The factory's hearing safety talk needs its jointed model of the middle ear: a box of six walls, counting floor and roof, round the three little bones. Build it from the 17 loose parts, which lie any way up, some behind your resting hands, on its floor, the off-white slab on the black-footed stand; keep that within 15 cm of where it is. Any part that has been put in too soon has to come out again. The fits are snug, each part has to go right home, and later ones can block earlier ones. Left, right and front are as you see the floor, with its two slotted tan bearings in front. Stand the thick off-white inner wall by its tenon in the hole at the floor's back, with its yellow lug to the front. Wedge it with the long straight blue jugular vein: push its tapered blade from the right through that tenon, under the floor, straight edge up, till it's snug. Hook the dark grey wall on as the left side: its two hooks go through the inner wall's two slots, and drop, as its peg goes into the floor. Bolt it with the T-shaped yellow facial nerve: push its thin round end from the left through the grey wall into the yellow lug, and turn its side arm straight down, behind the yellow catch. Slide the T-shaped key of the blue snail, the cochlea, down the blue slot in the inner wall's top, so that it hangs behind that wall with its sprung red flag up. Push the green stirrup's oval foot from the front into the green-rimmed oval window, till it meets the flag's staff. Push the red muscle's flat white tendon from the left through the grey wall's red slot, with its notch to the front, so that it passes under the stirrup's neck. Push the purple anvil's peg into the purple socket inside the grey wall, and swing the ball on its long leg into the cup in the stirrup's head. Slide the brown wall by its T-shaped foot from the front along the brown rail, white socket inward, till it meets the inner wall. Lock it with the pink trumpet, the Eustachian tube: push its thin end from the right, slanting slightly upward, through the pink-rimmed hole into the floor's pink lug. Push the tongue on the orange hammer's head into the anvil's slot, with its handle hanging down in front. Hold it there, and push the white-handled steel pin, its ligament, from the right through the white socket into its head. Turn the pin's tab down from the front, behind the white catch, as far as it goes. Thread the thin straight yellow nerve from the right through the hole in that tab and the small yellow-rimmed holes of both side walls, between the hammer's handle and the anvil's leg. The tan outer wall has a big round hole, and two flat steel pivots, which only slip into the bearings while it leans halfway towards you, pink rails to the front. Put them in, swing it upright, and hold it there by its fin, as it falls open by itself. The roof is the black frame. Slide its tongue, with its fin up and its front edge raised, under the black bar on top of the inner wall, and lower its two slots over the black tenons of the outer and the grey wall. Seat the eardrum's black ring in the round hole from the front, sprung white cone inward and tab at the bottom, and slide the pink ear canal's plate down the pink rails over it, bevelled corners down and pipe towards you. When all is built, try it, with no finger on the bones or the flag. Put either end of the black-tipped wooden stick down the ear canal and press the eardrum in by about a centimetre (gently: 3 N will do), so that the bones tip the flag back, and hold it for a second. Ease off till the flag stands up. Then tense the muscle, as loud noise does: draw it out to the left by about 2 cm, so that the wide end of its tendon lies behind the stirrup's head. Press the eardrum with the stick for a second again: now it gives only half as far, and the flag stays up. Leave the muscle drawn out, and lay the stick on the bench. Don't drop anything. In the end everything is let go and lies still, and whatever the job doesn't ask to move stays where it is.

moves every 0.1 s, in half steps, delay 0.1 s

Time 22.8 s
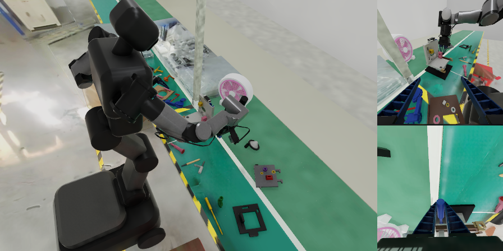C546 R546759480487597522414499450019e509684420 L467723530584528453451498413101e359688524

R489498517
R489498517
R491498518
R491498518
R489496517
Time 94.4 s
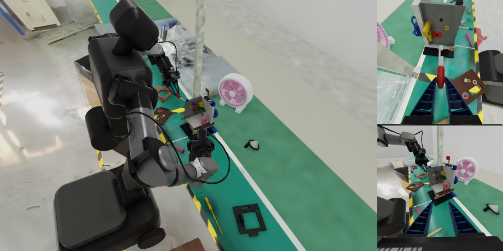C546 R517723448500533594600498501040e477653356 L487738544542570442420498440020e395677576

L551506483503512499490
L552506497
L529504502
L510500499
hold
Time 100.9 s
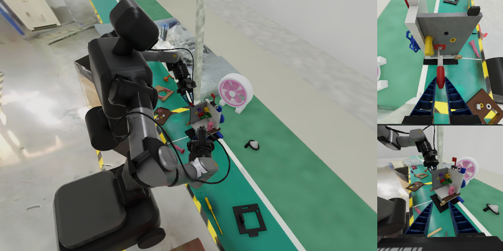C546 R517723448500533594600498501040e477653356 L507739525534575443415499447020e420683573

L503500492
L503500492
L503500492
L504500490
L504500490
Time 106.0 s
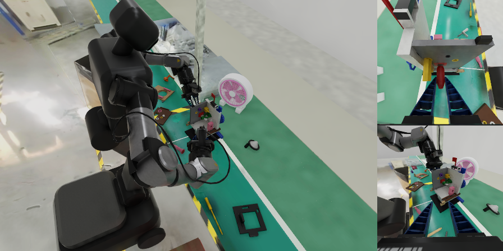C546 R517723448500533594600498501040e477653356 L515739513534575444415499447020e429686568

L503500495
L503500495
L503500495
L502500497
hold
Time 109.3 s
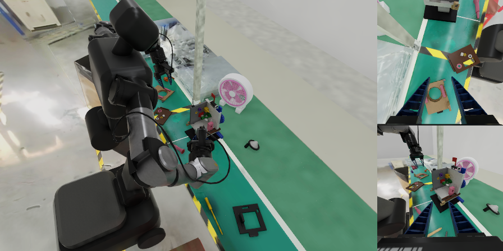C546 R517723448500533594600498501040e477653356 L467734564528591470426501433053e386657582

L401516600518492516500
L401514600518492516500
L404514600518494516500
L402512599517496518500
L402512599515496517500e475490487
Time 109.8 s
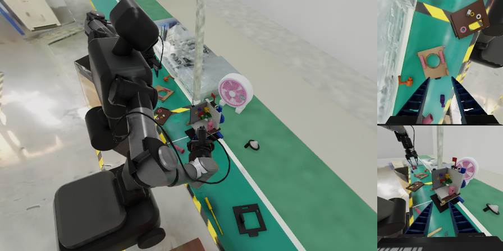C546 R517723448500533594600498501040e477653356 L443738589517598486429502430053e376644580

L402510599515496517500e481498488
L403510597514496519500
L414516587513496517500
L424524579511496516500
L456544543506498509500
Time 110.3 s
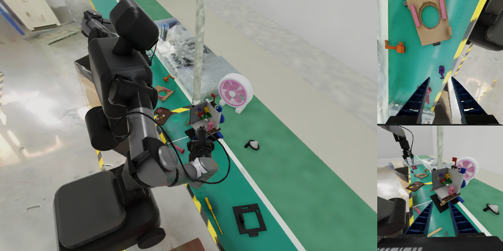C546 R517723448500533594600498501040e477653356 L420742613502600499431500428053e373643578

L488558516
L501538498
L503512499
hold
hold
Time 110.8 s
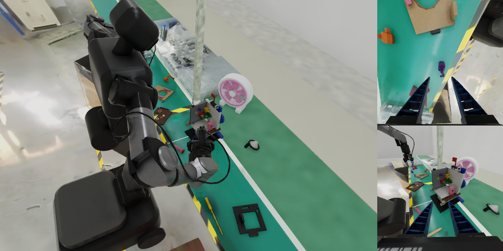C546 R517723448500533594600498501040e477653356 L416750616500600501431500427053e374648578

hold
L497510498499512502500
L496522495499524502500
L496532495499520502500
L499534497500510500500
L501532498
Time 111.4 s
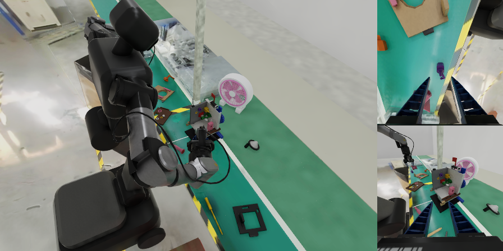C546 R517723448500533594600498501040e477653356 L415755616499600500423499437053e375651578

L500532500
L500532500
L501532498
L503532499
L502534501
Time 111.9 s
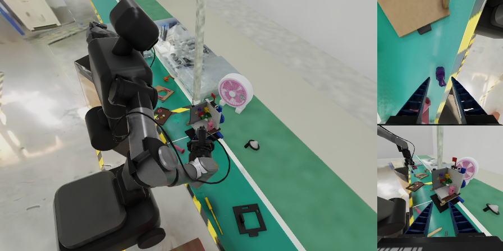C546 R517723448500533594600498501040e477653356 L415763616499600500422499437053e376658577

L500532500
L501532498
L501518498500500500460
L503506499500500500460
L501500503500500500460
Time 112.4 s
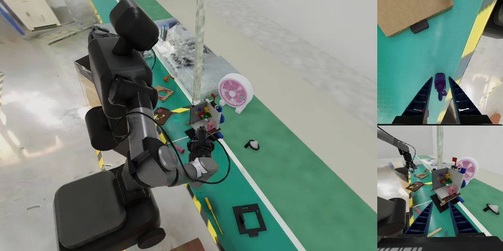C546 R517723448500533594600498501040e477653356 L415770616499600500422499437032e378663577

L499500502500500500477
L498500499500500500477
L501500498500500500477
L501482498
L499464497
L499454502
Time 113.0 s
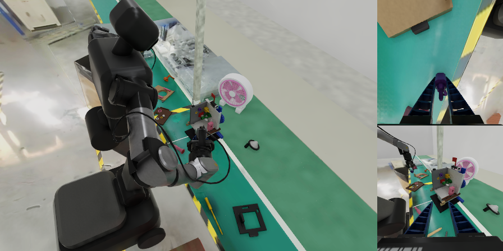C546 R517723448500533594600498501040e477653356 L415768615499600500422499437024e378662577

L498454503
L499472502
L499490502
hold
hold
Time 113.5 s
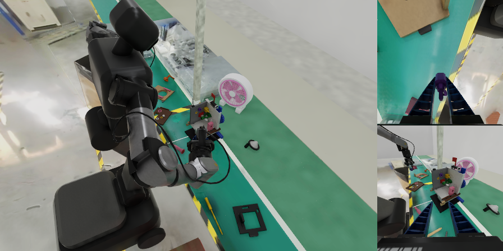C546 R517723448500533594600498501040e476652356 L415761616499600501422500437024e376656578

hold
R502486504500498486508 L517486480496500500490
R506472509500498469508 L532474461490500496490
R508454514500496455505 L554458437486502491490
R508444517501496446500 L565450420483502489490
R508438517502494440500 L575444408481504485490
R508438517502494440500 L574442405479502484490
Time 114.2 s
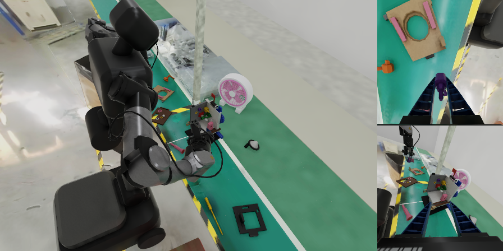C546 R519713451508532594592461505047e470650354 L427753601505599489422497438024e375652578

R513436517501496439500 L573442404477502483490
R513436517502496437500e443530500 L574442405476502482490
R513436517504494438500e446540503 L575442403474500481490
R514432519504494438500 L580442404475500479490
R513430520502494437500 L580442404472500480490
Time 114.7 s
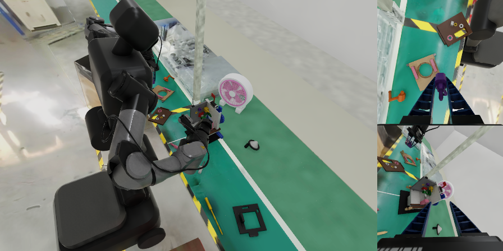C546 R522698455518523596557418509047e458655354 L446738575520592467421496439024e375651578

R513432520503496436500 L580442404471500479490
R515444529503496447500 L580442404470500481490
R515456540502496459500 L580444399469500482490
R514476549502498478500e525536513 L582444400469498482490
R511494554503498492500e535530513 L584444402469498482490
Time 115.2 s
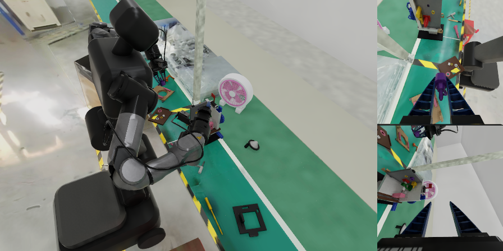C546 R525685462523513596515402510047e456663356 L466724551535576445421492439024e380659579

R506496535 L583446403469500482490
R499496513 L584446402467500484490
L582446400467500484490
L582446400469502485490e564570481
L582446400469502485490e571570474
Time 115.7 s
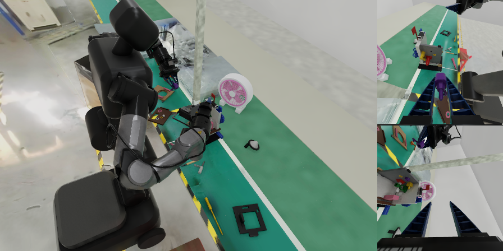C546 R526685468522512597512401509047e460666357 L487710526545552427421486441024e392673577

L585448403470502483490
L584450402472500485490
L581450402474500486490
L578452403475502484490
L579454406476502485490
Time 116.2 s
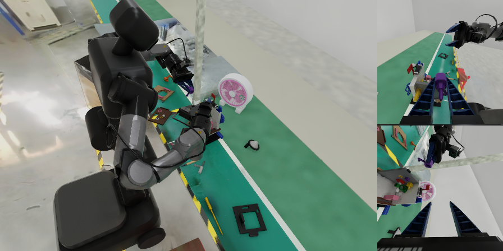C546 R526685468522512597512401509047e460666357 L509697502551525417419482445024e410689568

L577456404477502483490
L575456403477500481490e575544419
L559466422481500485490e557536425
L546472439484500488490
L525486471493498493490
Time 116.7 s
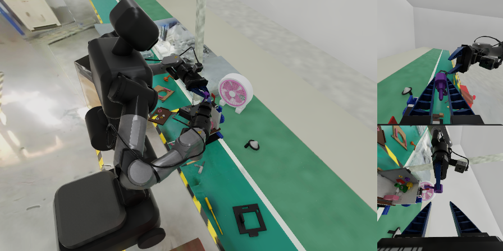C546 R526685468522512597512401509047e460666357 L527687480552501415416484448024e427698553

L506496487
hold
hold
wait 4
R504502519
R507504538
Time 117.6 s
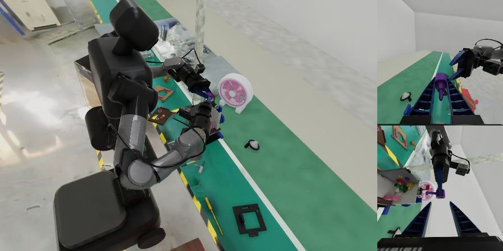C546 R527685468523512597512401509047e461667358 L529686477553499415416485448024e429699550

R508502548
R508502548
R508504548
R508504548
R506502528500498500460
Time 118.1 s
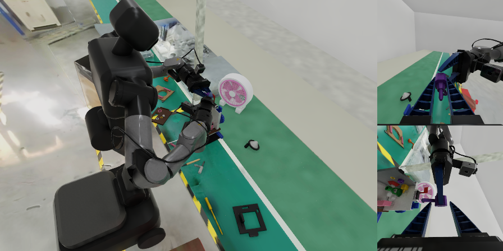C546 R529686479523512597513401509047e470668360 L529686477553499415416485448024e429699550

R502500508500498500460
R500500500500500500467
R500500500500500500472
R500500500500500500472
R500500500500500500472
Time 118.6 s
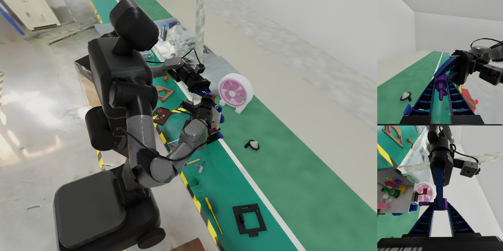C546 R529686482522512597512401509030e474669361 L528686477553499415416485448024e429699550

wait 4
L500500500500500500515
L500500500500500500515
L500500500500500500513
hold
hold
hold
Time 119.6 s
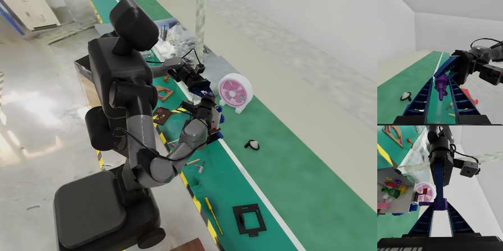C546 R529686482522512597513401509030e474669361 L528686477553499415416485448037e429699550

hold
L487500520
L476502542
L467502564
L461500570
L453510570502496501500
L448520567503492502500
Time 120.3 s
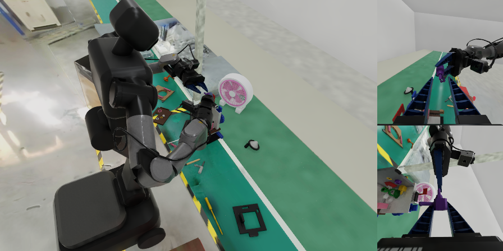C546 R529686482522512597513401509030e474669361 L521687489553499415416484448037e419699554

R498526503498500503490 L432544559511482505500
R497550508496500507490 L419564553517474506500
R497584512495500511490 L408576548518472509500
R497606517495500511490 L407576550518470509500e351480455
R494616517496500514490 L409576551518468509500e356472440
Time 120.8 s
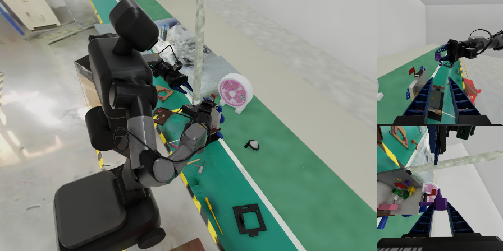C546 R529699483522516596517402512030e474674364 L502700503567511427428488432037e391696554

R495614518496500514490 L410576552518468509500
R497596519495500511490 L411574548517470511500
R497576519496500510490e489548540 L413570547515472510500
R500556526e489544540 L430556539512478507500
R505542529 L447544531508482505500
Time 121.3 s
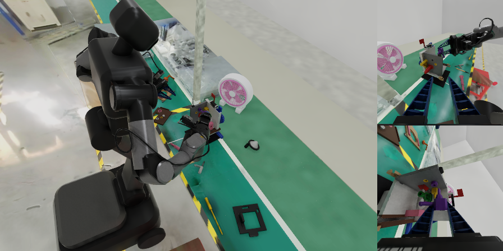C546 R527723488520521596527405516030e472686373 L480718515582526449448496415037e361686538

R503522521 L475520517505490503500
R499506509 L490508508
hold
hold
hold
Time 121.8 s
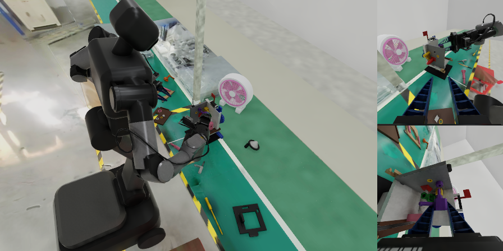C546 R528727491520521596527405515030e471690377 L475722518584529454453498412037e356683532

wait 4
R500500504
R496498510499502497490
R493498512
R491498511
R492500509
R494500510
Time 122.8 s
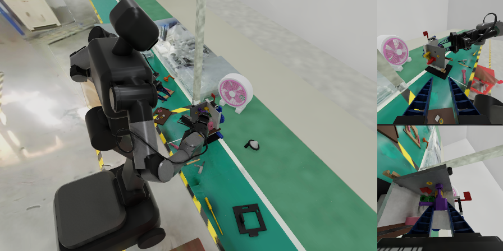C546 R527727493521521595526405516030e471691377 L475722518584529455453498412037e356682532

R494500510
R494500510
R493500512
R493500512
R494500510
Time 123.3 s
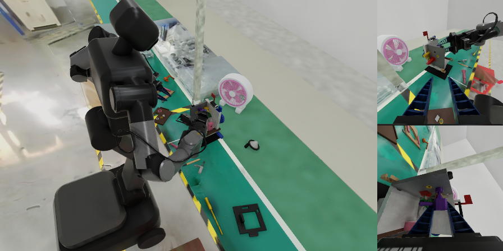C546 R525727496521521595526405516030e472691378 L475722518584529455453498412037e356682532

R494500510
R496500507
hold
hold
hold
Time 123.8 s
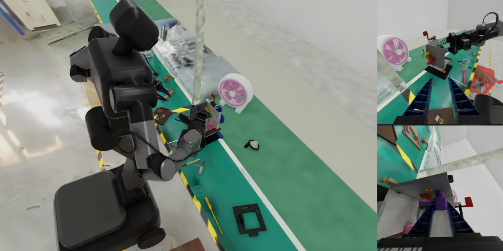C546 R524727497521521595526405516030e471692379 L475722518584529455453498412037e356682532

R499498502506500490490
R499498502514500478490
R501498498518502476490
R501498498518504476490
R501498498518504476490
R501500498519504477490
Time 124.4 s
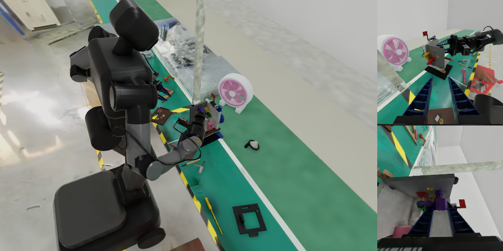C546 R524726497523505597504400504030e460700388 L475722518584529455453498412037e356682532

R503500499510502488490
hold
hold
hold
hold
